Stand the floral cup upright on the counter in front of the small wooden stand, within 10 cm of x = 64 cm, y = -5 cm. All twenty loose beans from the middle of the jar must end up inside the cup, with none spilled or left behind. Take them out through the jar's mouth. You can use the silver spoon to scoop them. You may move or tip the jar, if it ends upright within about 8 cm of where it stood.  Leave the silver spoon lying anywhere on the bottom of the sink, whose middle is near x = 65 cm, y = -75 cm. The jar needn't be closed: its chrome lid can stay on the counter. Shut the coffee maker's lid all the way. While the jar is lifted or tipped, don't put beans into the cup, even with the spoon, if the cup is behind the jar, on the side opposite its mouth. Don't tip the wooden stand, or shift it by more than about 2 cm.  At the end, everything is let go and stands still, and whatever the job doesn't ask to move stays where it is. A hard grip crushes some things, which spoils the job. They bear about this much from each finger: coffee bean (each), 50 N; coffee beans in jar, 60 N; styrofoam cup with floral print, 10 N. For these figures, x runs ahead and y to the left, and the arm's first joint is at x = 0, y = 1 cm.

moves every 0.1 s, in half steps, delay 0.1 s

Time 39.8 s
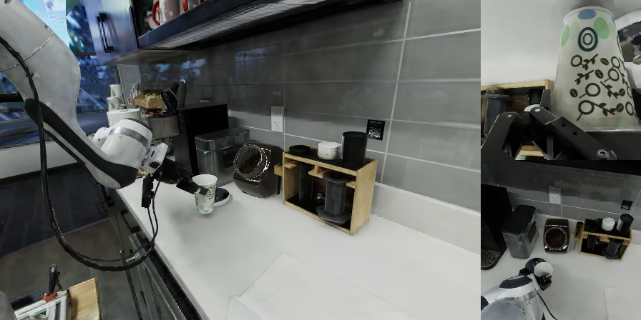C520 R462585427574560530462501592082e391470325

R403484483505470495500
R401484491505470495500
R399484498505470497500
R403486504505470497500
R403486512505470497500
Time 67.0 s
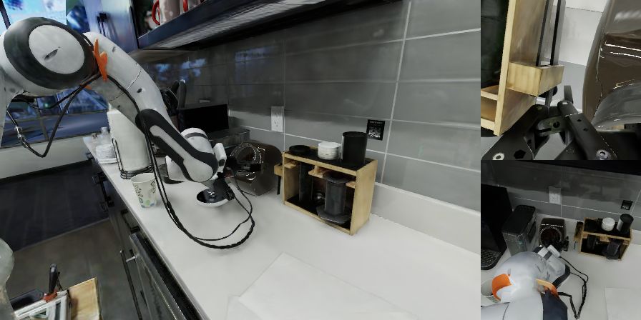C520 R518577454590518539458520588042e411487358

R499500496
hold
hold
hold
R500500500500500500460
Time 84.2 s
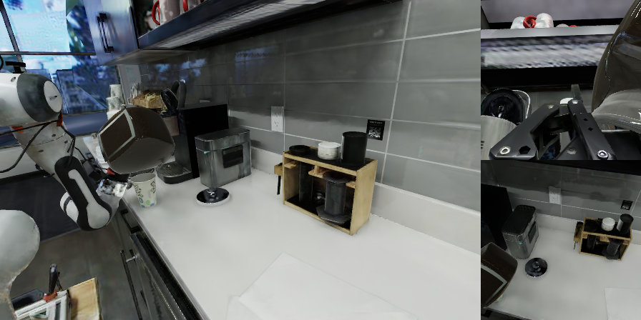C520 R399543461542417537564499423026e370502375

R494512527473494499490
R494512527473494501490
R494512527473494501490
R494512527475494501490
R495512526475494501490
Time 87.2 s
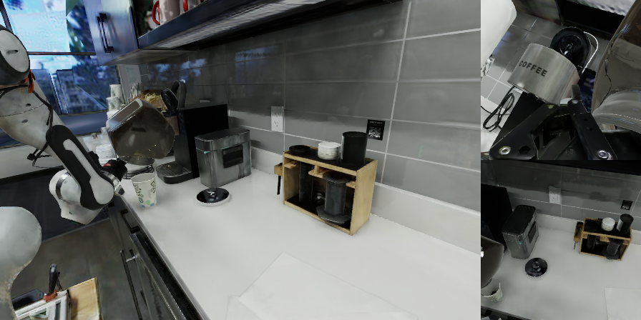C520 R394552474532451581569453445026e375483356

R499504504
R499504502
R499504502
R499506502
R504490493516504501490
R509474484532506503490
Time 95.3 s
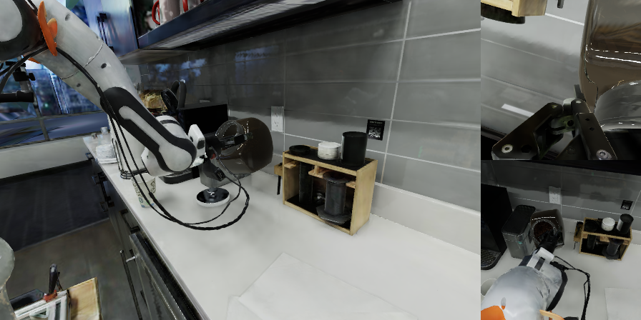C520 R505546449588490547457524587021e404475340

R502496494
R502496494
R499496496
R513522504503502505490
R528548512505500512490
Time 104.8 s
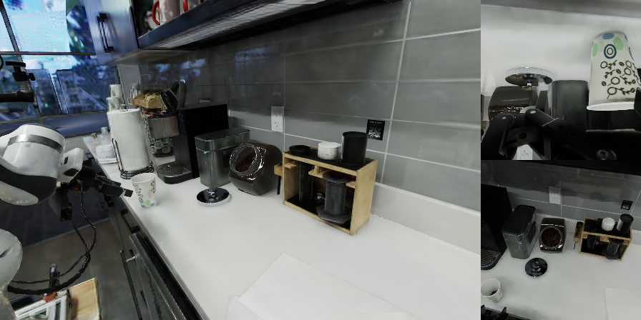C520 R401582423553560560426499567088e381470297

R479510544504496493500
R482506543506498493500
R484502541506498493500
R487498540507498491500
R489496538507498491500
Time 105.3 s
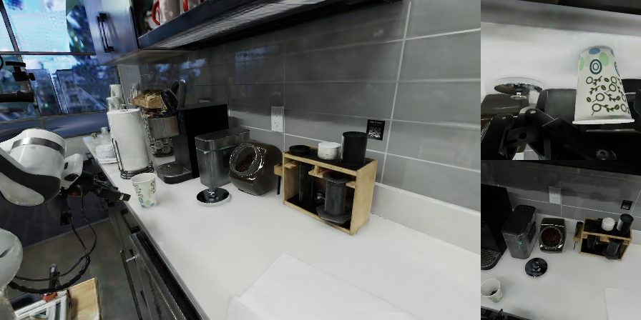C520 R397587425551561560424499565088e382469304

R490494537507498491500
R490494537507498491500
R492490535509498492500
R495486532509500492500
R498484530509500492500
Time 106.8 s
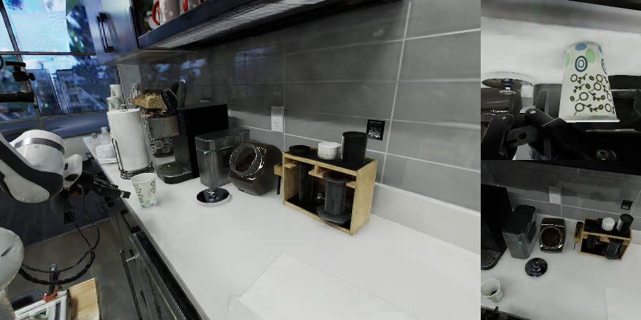C520 R395587431553557563423500564088e383468312

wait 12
R507512512
R514526531
R521534543
R526540555
R525536559
R524532561
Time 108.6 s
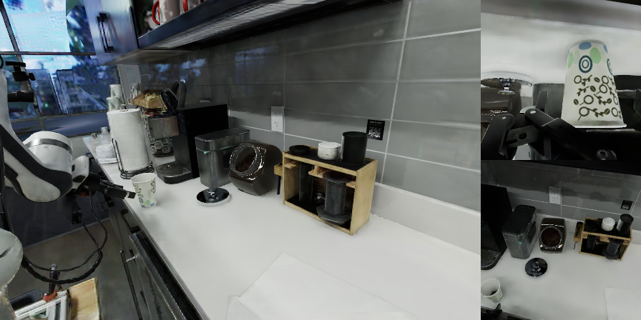C520 R399590435553557563423501564088e384469317

R515524548
R515520544
R512516539
R509514534
R510512532
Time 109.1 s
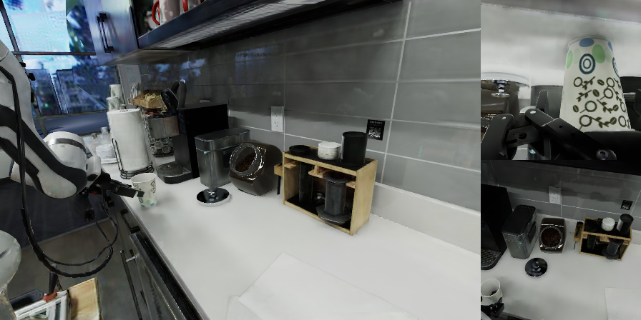C520 R402591440553557563423501564088e386469324

R508512529
R509512527
R508512529
R508512529
R507512527
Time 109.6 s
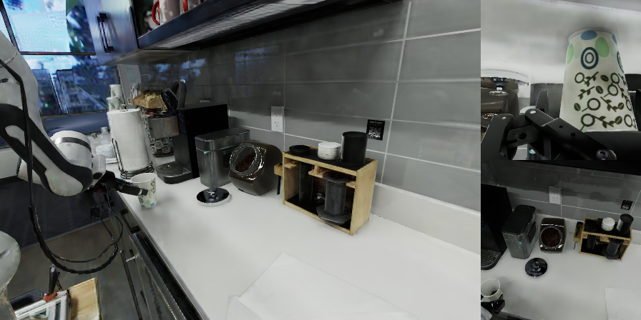C520 R404591443554557563424501565088e387470326

R504514524
R499514518
R498514516
R496514515
R496512513
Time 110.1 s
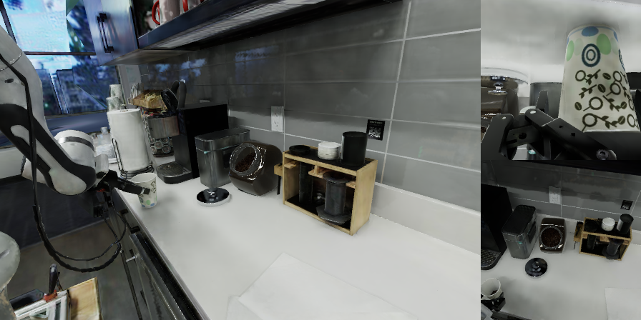C520 R405591444554556563424501565088e388470328

R496512513
R495510509
R496508505
R496504501
hold
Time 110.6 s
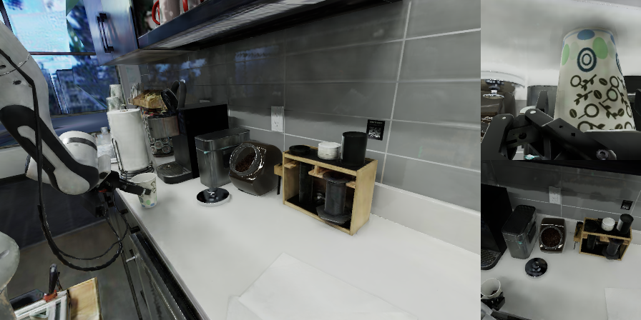C520 R405593446553557562424501564088e388470330

R499496498
R499496498
R501496498
R501496498
R501496498
R501496498
R501496498
R501496498
R501496498
R499496498
hold
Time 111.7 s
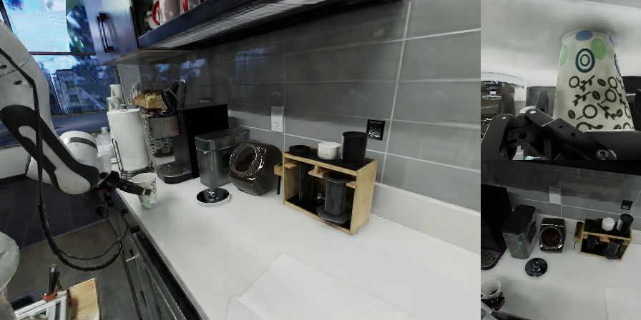C520 R405593446553558563423500564088e388470330

hold
R499502496
R499502496
R501502496
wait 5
R505496505
R511494512
R515488515500500500494
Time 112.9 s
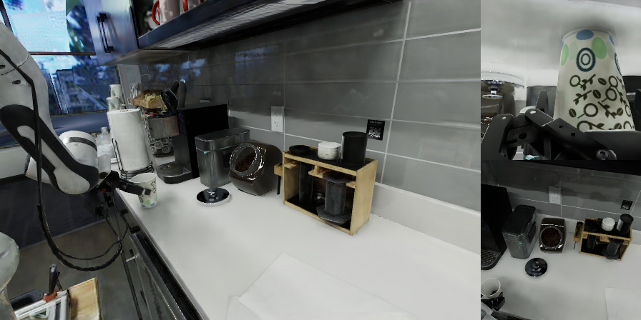C520 R405593446553557563423500564088e388470330

R513484518500498500494
R509478519
R508474517
R506468514
R505466512
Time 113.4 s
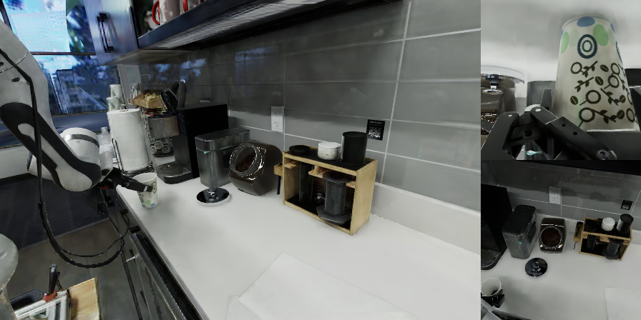C520 R407589448552557563423499564081e388470328

R506462510
R504460507
R504470507
R505480505
R505492504
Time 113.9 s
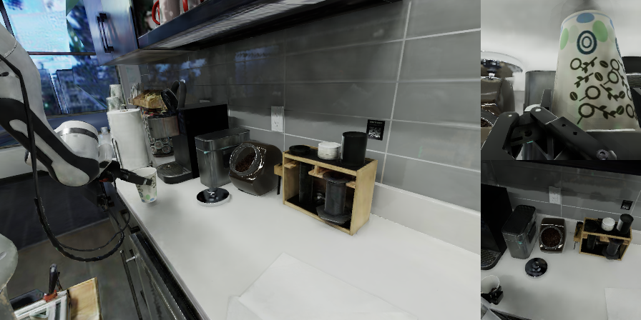C520 R407584448552556564423499564081e387469324

R505498504
R505502504
R503502503
R503500503
R500500506
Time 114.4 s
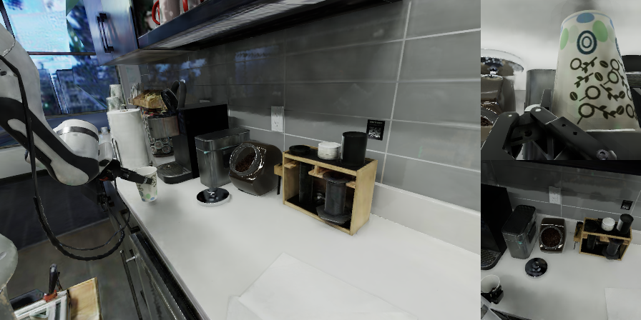C520 R407583448552557563423500564081e387469323

R498498506
R496500505
R497502503
R497502503
R497502503
R498502501
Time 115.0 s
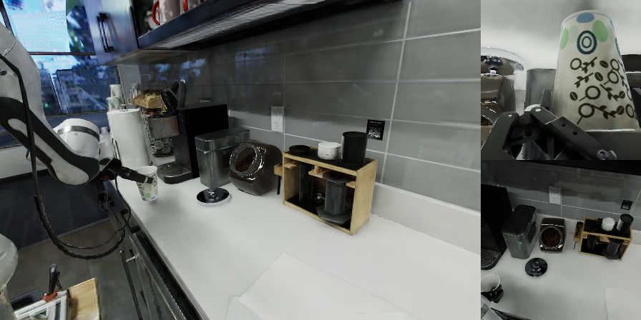C520 R408583448552557563423500564081e387469323

R498504501
R499504502
hold
hold
hold
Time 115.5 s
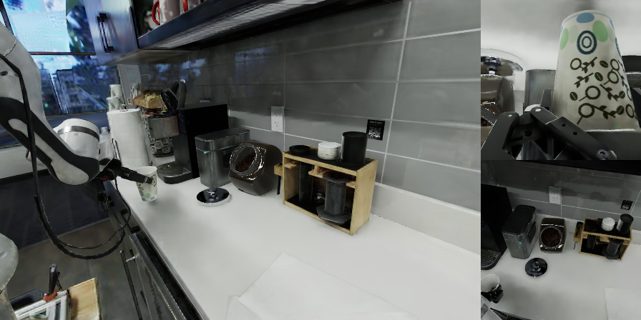C520 R407583449552558563423500564081e387469324

hold
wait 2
R529498485500508500500
R556498472500516500500
R553498474500514500500
R567498463501518498500
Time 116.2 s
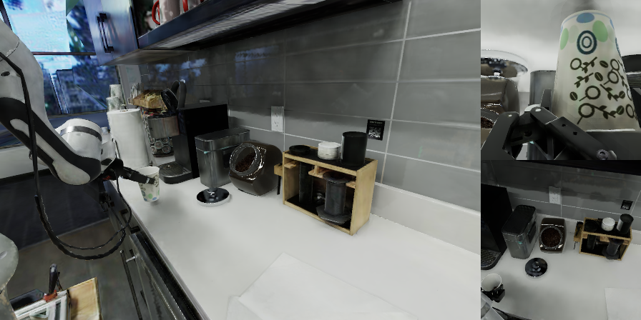C520 R412583448554558561426499567081e388469324

R578496453501520498500
R571496454501520496500
R579492450501522496500
R584490445501524496500
R582488446501522496500
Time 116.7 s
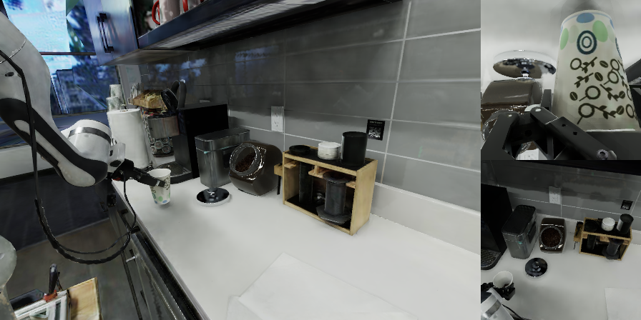C520 R423584444560559555433499574081e389469323

R587488442501524496500
R590488440501524496500
R590490440501524496500
R590490438501526496500
R592490439501526496500
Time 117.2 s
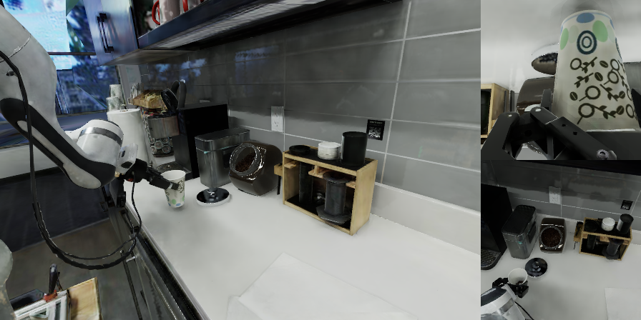C520 R438584437567559546444499583081e390469322

R588490440499526496500
R590490440499526496500
R590490440499526496500
R587490444499524496500
R589490444499524498500
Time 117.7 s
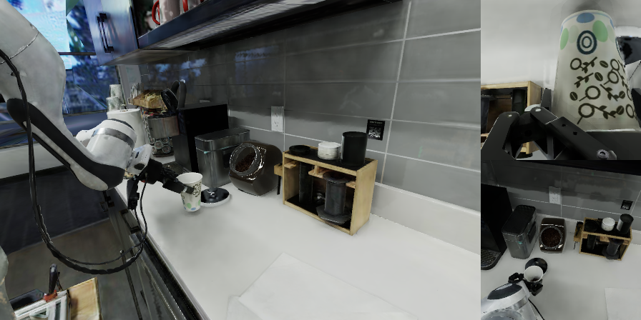C520 R456584427574558533459500591081e392469321

R592490447499524498500
R589490450499524498500
R591492451499524496500
R592496453499524498500
R590500455499524498500
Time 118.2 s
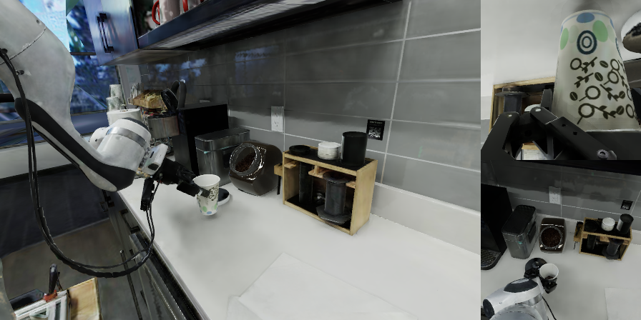C520 R470583419578558524471499596081e394469321

R592500455499526498500
R594500456499526498500
R591502459499524498500
R593502458497524497500
R594504456496522499500
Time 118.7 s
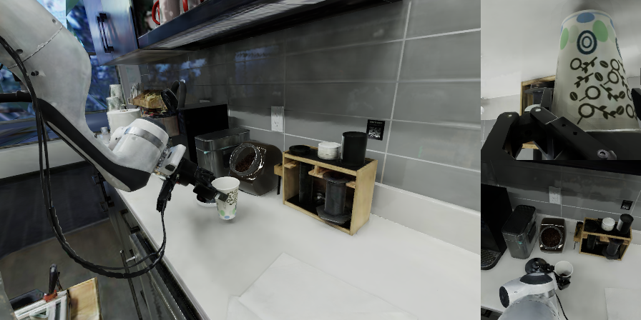C520 R486583411581558512486499599081e398470323

R586504460496520499500
R586506460498516499500
R588508461498514499500
R573508469498510499500
R575512469
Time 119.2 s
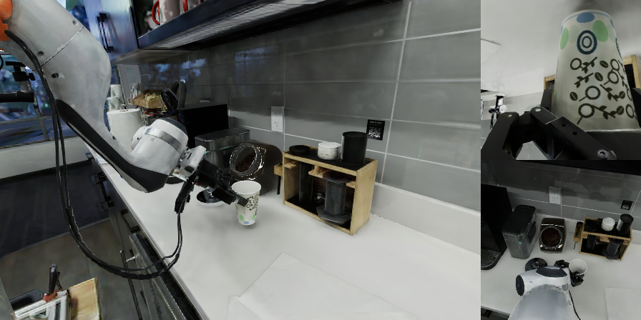C520 R502583403582558501498500600081e402471327

R575516471
R562514478
R560516480
R552516484
R548514486
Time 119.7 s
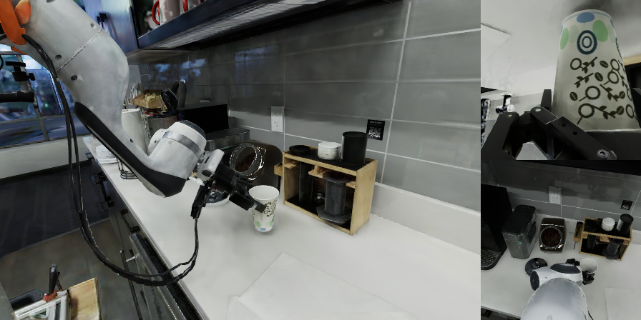C520 R514586398582558498501501600081e407473330

R543518487
R536518489
R529518494
R524516496
R520516497
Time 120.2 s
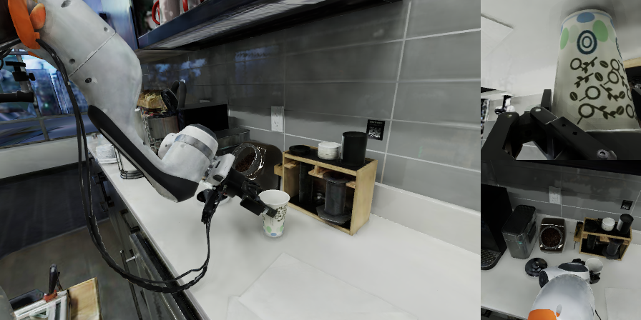C520 R521588395582558498500502600081e411474332

R518516497
R518518497
R516518496
R513516498
R506514500
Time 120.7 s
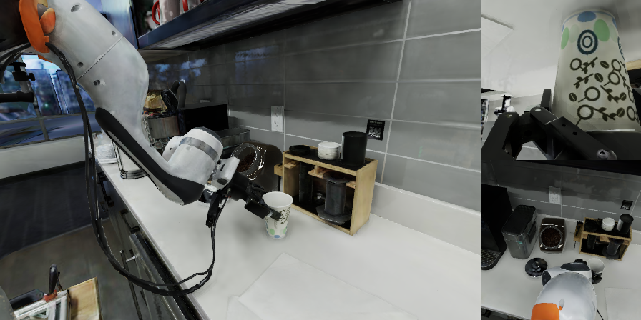C520 R523590394582557498500502600082e413475334

R504512501
R504508501
R504506501
R502504501
R502504499
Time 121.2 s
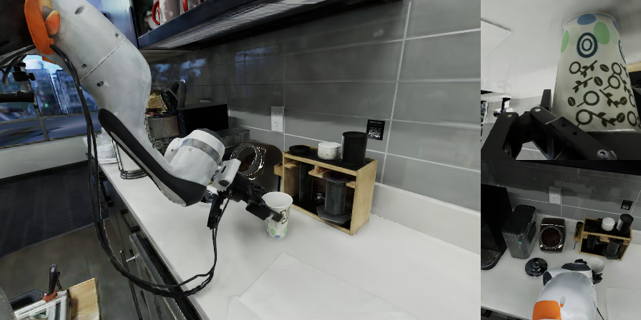C520 R523591394582557499500502600082e413476334

hold
hold
hold
hold
hold
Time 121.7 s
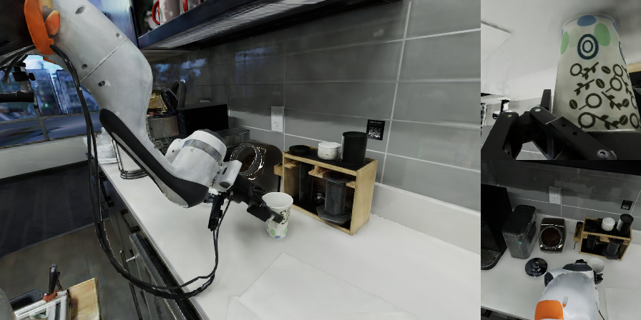C520 R524591394582558500500500600082e414476334

hold
R500500500500500500506
R500500500500500500506
R500500500500500500505
hold
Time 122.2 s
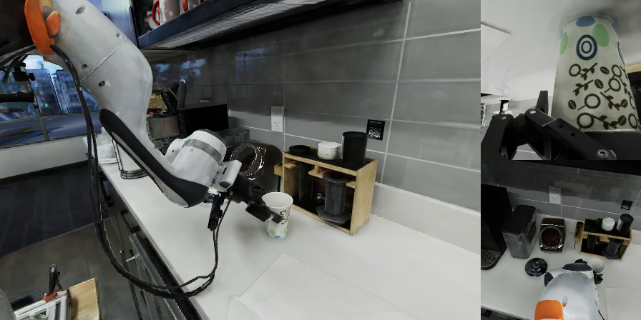C520 R524591394582558500499500600088e414476334

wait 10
R492502500
R484506499
R471508500
R459508497
R443502494
R431494493
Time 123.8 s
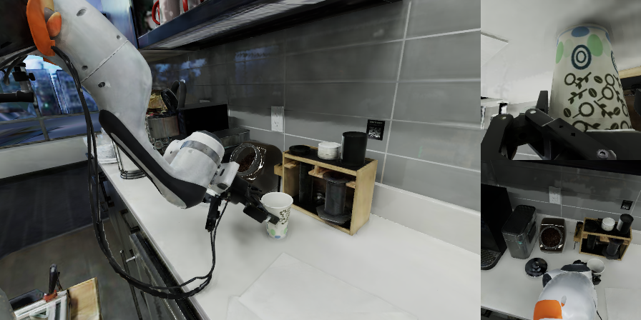C520 R521593395581559501499500600088e413476334

R419466494499502504500
R410440493497504510500
R407406497496502520500
R409380499496500528500
R409372512498492535460
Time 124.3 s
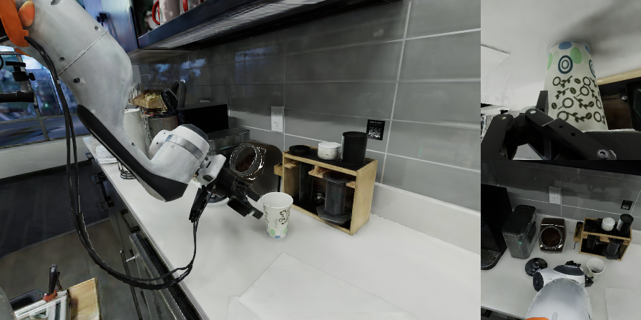C520 R510588399576565501500499600088e407473328

R410374524499484539460
R409390543503474542460
R409406557503468542460
R410420568504462543460
R416426576504460543460
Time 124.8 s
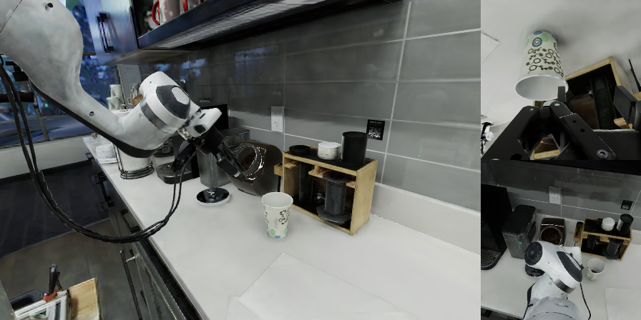C520 R495563410556582513487493599044e396469314

R419430581503460542460
R420430583502460544466
R417430587502460544476
R417430589502458544486
R417432595507460541500
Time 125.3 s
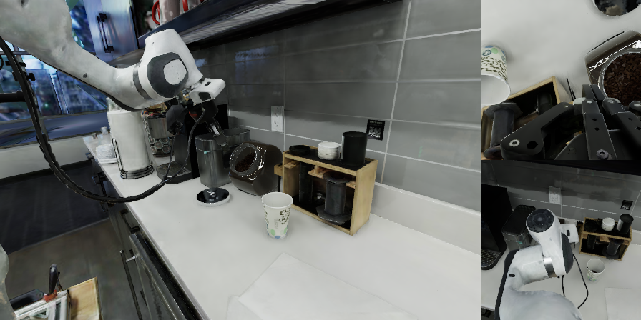C520 R484549425533590528470483594002e396469312

R415436601512460539500
R421448596515468533500
R425458589517472528500
R429464582520478524500
R442478556513482518500
